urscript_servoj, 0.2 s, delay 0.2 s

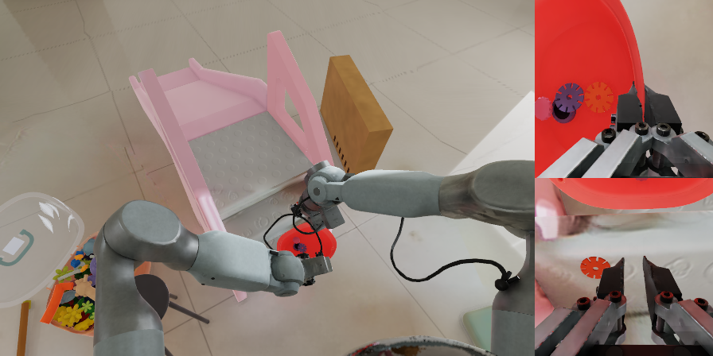R joints 47 70 -103 83 -39 31 -25, 587 -55 368, 29 14 -95, -42 91 1, 15. L joints 149 77 -79 -99 -82 24 -20, 440 -99 272, 34 -39 -86, -94 -16 -30, 4. Camera 116 68 1222, 59 -3 -81, -5 -100 0
servoj([0.8271, 1.2290, -1.8028, 1.4573, -0.6844, 0.5371, -0.4311]) # right
rq_move(215) # right
servoj([2.6025, 1.3397, -1.3713, -1.7200, -1.4300, 0.4168, -0.3465]) # left
rq_move(243) # left

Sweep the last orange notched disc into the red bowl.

servoj([0.7769, 1.2645, -1.7977, 1.3111, -0.6897, 0.5508, -0.3943]) # right
rq_move(214) # right
servoj([2.6058, 1.3544, -1.3793, -1.7029, -1.4365, 0.4213, -0.3392]) # left
rq_move(255) # left
